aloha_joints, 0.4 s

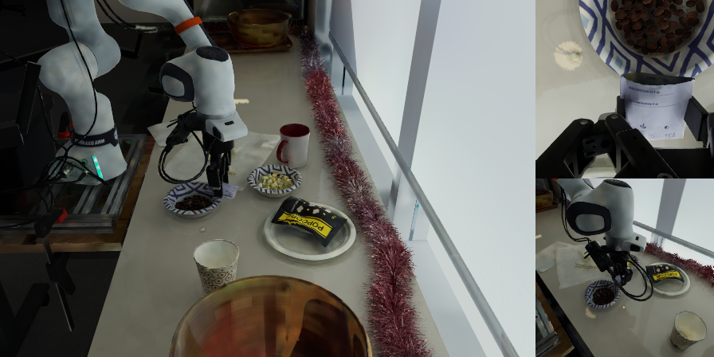R joints -25 2 -10 -146 0 148 -23, 376 -264 79, 0 0 -100, 21 98 0, 53. Camera 463 -1282 738, 2 85 -53, 100 -3 0
[-0.433, 0.035, -0.178, -2.545, 0.005, 2.589, -0.395, 0.61]

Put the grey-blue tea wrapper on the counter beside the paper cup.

[-0.584, 0.181, -0.282, -2.346, 0.082, 2.525, -0.717, 0.60]
